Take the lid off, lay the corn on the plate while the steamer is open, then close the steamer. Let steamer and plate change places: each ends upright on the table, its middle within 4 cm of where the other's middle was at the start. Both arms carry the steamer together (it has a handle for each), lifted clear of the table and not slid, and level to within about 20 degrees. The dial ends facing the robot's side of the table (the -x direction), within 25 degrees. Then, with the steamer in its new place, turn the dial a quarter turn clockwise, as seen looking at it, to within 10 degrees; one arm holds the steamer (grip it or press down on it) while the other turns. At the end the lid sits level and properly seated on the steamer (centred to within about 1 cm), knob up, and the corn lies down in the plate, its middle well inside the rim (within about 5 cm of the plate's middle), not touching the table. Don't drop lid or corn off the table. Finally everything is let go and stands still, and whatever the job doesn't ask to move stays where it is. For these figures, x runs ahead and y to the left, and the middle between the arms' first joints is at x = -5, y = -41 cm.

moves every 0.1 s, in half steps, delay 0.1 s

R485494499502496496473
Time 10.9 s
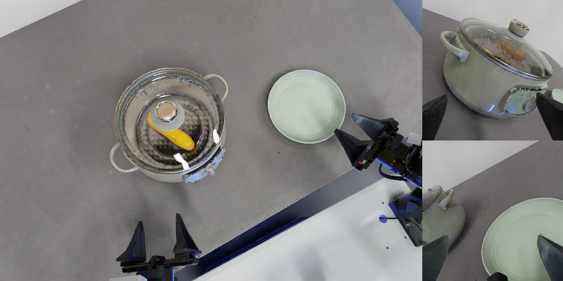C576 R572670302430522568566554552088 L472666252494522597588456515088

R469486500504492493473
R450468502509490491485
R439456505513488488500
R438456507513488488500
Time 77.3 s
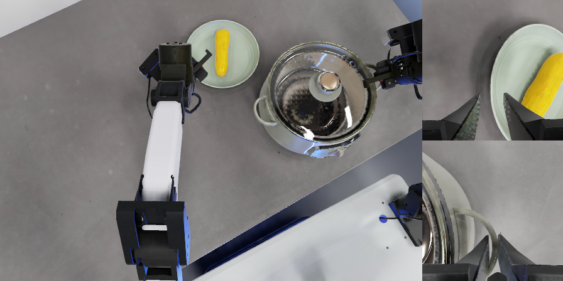C576 R596676333490593536596499529008 L486689339510582556570455555023

R494500499 L513500502500498491500
R494500499 L508500502
R495498497 L508500502
R495498497 L508500502
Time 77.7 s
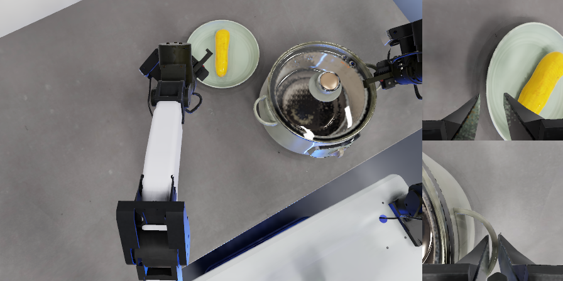C576 R596676333490593536596499529008 L487688339511582556569453555023

R495500497 L506502501
R495500497 L506502501
R495500497 L506502501
R494500499 L507502499
R494500499 L507502499
R495500497 L506502501
R495500497 L506502501
R495500497 L506502501
R495500497 L506502501
R494500499 L506502501
R494500499 L512518504
R495500497 L515534505
R495498497 L518544513498500495500
R495500497 L516544521
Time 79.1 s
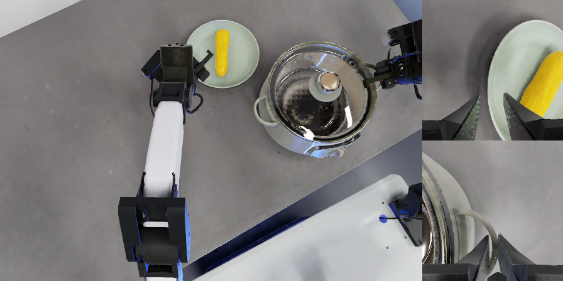C576 R596676333490593536596499529008 L487692340511582556569453555023

R495500497 L512530521
R494500499 L510520516
R495500497 L509508509
R495500497 L509504504
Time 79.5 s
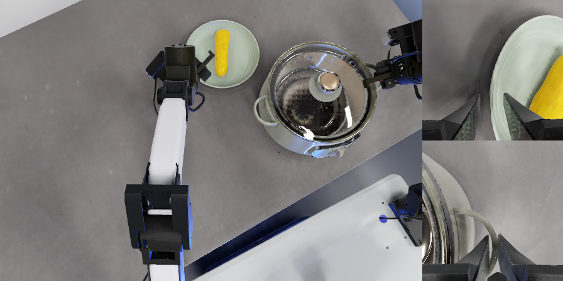C576 R596676333490593536596499529008 L488698343512582555569453555023

R495500497 L510502503500500496476
R495500497 L510502503500500496476
R495500497 L509502500500500496489
R495500497 L509502500
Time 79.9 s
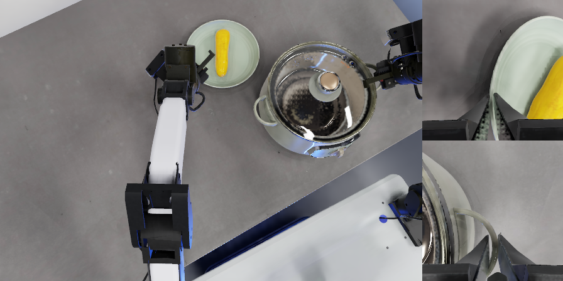C576 R596676333490593536596499529008 L488698343512582556569453555003

R495500497 L509502500
R495500497 L509502500
R495500497 L509494500
R495500497 L509486500
R495500497 L509466500
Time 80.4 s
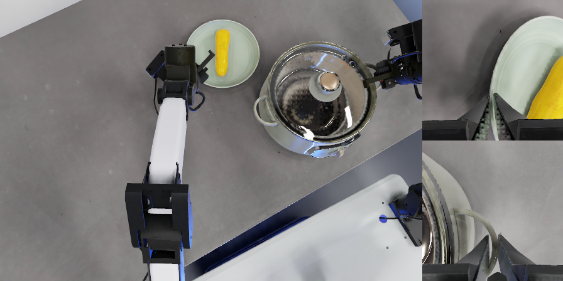C576 R596676333490593536596499529008 L488698343512583555569453555003

R495500497 L508444502
R495500497 L509440504
R495500497 L509442504504500496497
R495500497 L510464503
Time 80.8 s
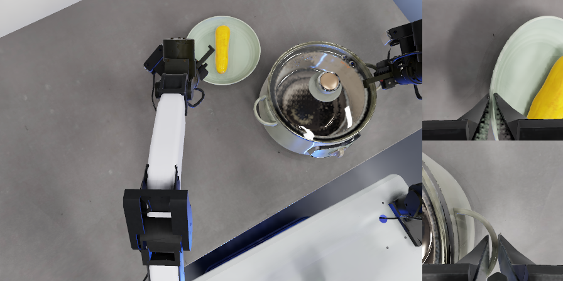C576 R596676333490593536596499529008 L488692343512583554569454556003

R495500497 L511480501
R495500497 L510484503
R495500497 L509484504
R495500497 L509484504
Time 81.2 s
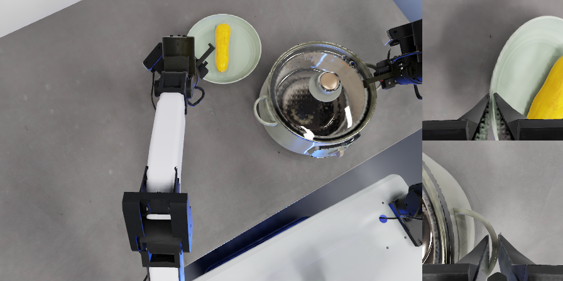C576 R596676333490593536596499529008 L488690342512583554569454556003

R495500497 L509486504
R495500497 L507486504
R495500497 L506486505
R495500497 L506488505
R495500497 L506488505
R495500497 L507490504
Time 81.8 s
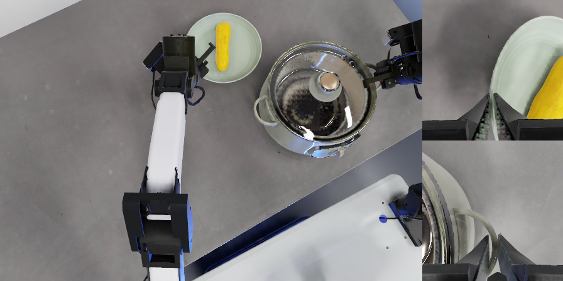C576 R596676333490593536596499529008 L488689343512583555569453556003

R495500497 L507490504
R495500497 L507490504
R495500497 L507490504
R495500497 L507490504
R495500497 L507490504
R495500497 L505490503
R495500497 L505490503
R495500497 L503492504
R495500497 L503496504
R495500497 L503496504
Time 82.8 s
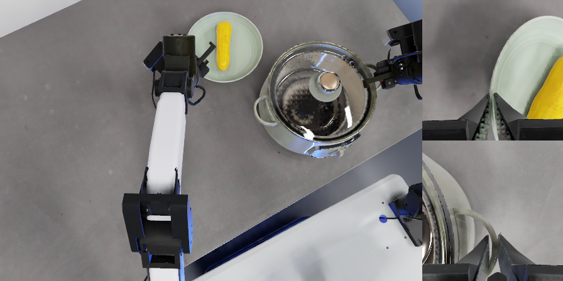C576 R596676333490593536596499529008 L489688343513583555568453556003

R495500497 L503496504
R495500497 L503496504
R495500497 L503496504
R495500497 L503496504
R495500497 L502498501
R495500497
R495500497
R495500497 L503496504
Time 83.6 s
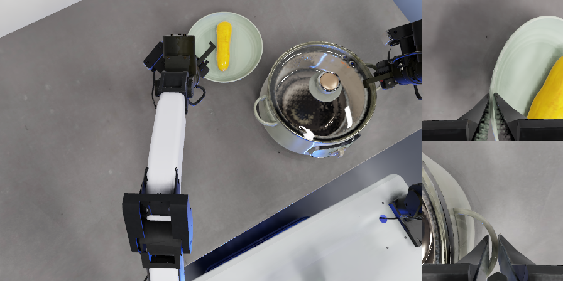C576 R596676333490593536596499529008 L489689343513583555568453556003

R495500497 L503494504
R495500497 L497494496
R495500497 L493496487
R495500497 L478494467
R495500497 L468492453
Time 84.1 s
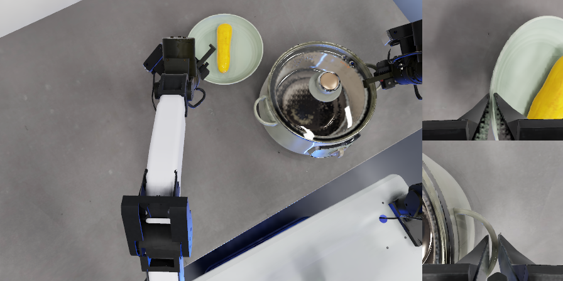C576 R596676333490593536596499529008 L488689339513583554568452556003

R495500497 L456490445
R495500497 L457490443504500502497
R495500497 L469492455
R495500497 L469492455
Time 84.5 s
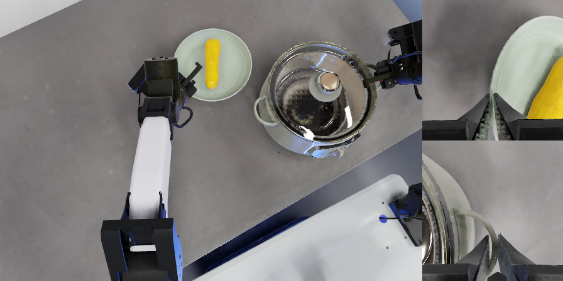C576 R596676333490593537596499529008 L481688329512583554567453557003

R495500497 L468494448
R495500497 L471494454
R495500497 L467494454
R495500497 L466496447
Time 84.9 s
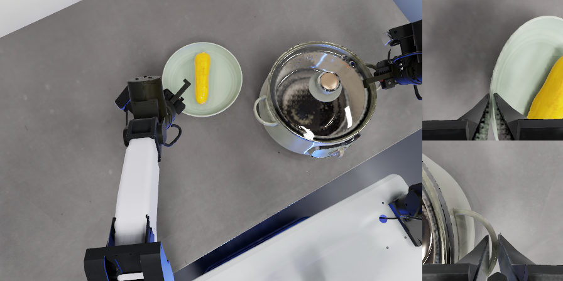C576 R596676333490592537596499529008 L475687319512583555567453557003

R496500498 L472496453502504501497
L468496453
L467498445
L472498453
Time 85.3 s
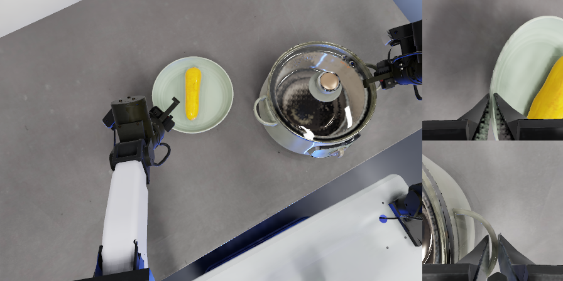C576 R596676333490592537596499528008 L469687308512583555568453557003

L470498454
L470500445
L473500451
L471506454
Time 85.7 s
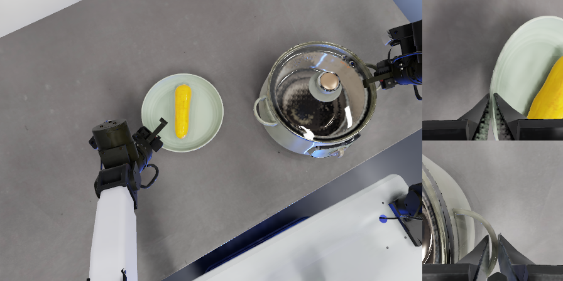C576 R596676333490592537596499528008 L463687298512583555567453557003

L473514451
L482528464
L491538487
L502534501
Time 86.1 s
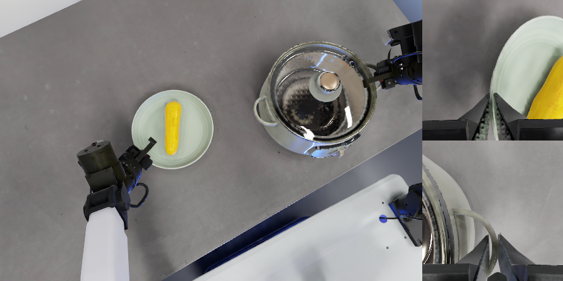C576 R596676333490592537596499528008 L458691290512583555568453557003

L504532502
L503522504
L503514504
L501508503500502500519
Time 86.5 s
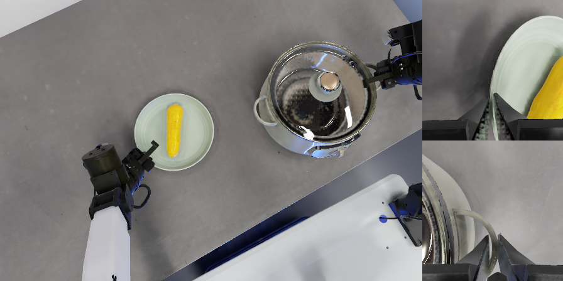C576 R596676333490592537596499528008 L458696290512582556568453556003

L502504501500502500519
L503504499500502500514
L502508496
L501508494
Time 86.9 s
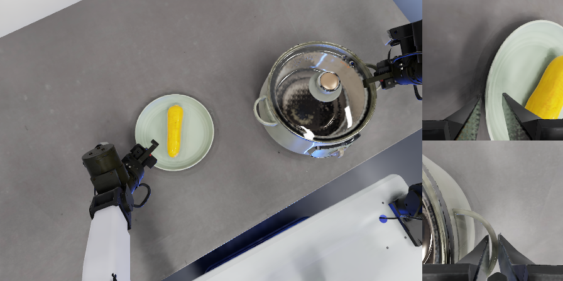C576 R596676333490592537596499528008 L458696291512581557568452555021

L501506494
L501508494
L501492485
L497478474
L518452460500502504507
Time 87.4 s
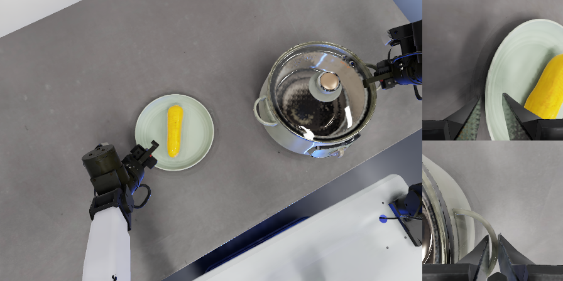C576 R596676333490592537596499528008 L458695290512581557568452555021

L538436450502506510507
L558446460504508515500
L563468473503506517500
L566482479502504519500
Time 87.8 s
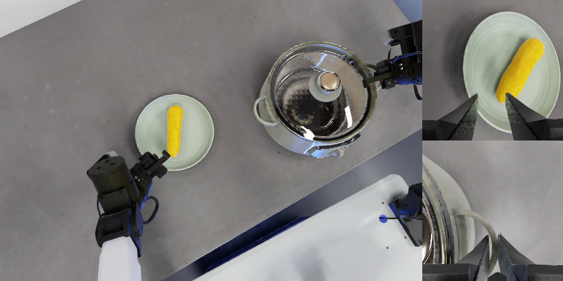C576 R596676333490592537596499528008 L466683284509579561574454549027

L538490487500500513500
L535488488503500513500
L547486486505502516500
L565476486508506520500
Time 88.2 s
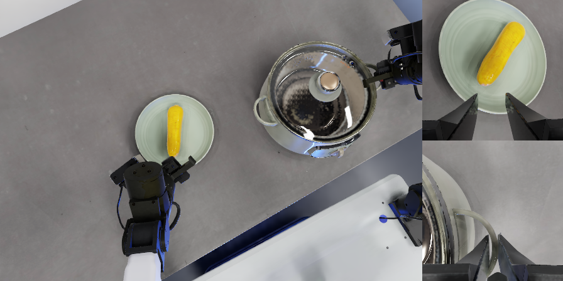C576 R596676333490592537596499528008 L479679281504577563581460544027

L536486491504502513500
L534488490504500513500
L549488487505502516500
L565482486506506519500
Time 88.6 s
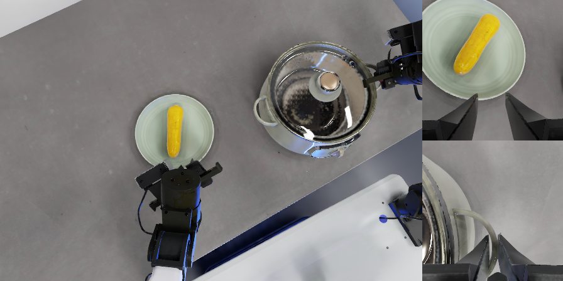C576 R596676333490592537596499528008 L488675280501575566585464539027

L534492490504500513500
L534494490504500513500
L548490488507502517500
L564486487508506520500
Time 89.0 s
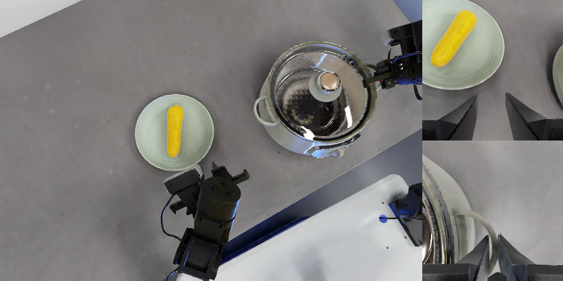C576 R596676333490592537596499528008 L499672278498572570589470533027

L533494492504500513500
L533498492504502513500
L548498488505504516500
L567496486506508519500
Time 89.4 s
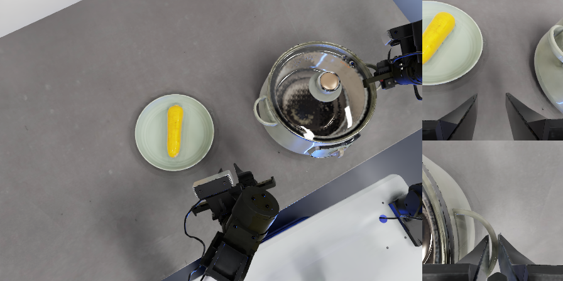C576 R596676333490592537596499528008 L512670277497567574594476526027

L535498493504502513500
L533500492505500516500
L547498490506502519500
L567496486508508520500
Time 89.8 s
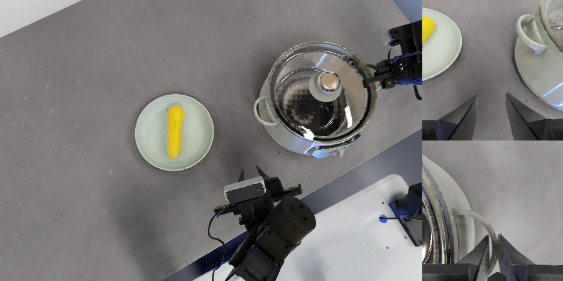C576 R596676333490592537596499528008 L521669276495564577596482521027

L533500492504502513500
L534500495506502514500
L547498495507504517500
L566500488508506520500
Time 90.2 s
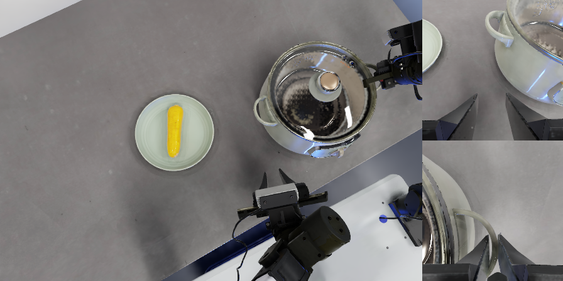C576 R596676333490592537596499528008 L532668274495560580598488516027

L535502493505502516500
L534508499504500515500
L547510505504498513500
L565514503505500516500
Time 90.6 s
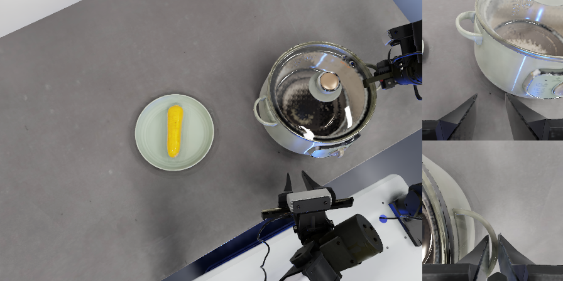C576 R596676333490592537596499528008 L544667274494557582599494512027

L535510502503498513500
L530516508502494510500
L541522516503492508500
L552530517502492510500
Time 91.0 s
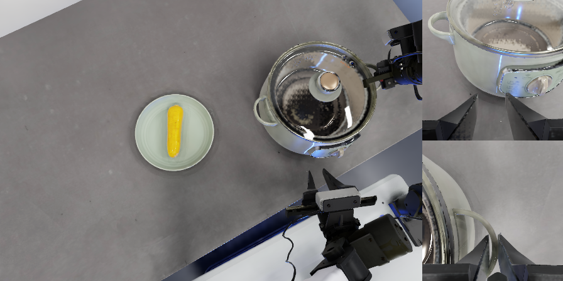C576 R596676333490592537596499528008 L555669276492555583599497512027

L530524511500494509500
L520520510501492507500
L518518513501492507500
L519522512501494507500
